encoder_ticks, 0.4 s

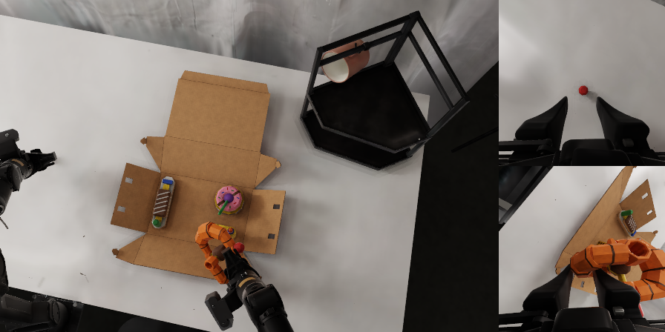R joints 42 65 -41 6 45 -99, 189 -121 134, 27 30 -91, 65 64 41, 36. L joints 22 99 -53 2 19 -8, 359 461 74, 44 24 -87, 49 -87 0, 52. Camera 122 -165 1272, 27 6 -96, 21 -98 0
2524,2792,1581,2121,2564,917,36,2301,3169,1447,2067,2265,1959,52

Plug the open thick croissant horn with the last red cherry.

2524,2792,1581,2121,2564,917,0,2264,3225,1433,2250,2238,1694,52
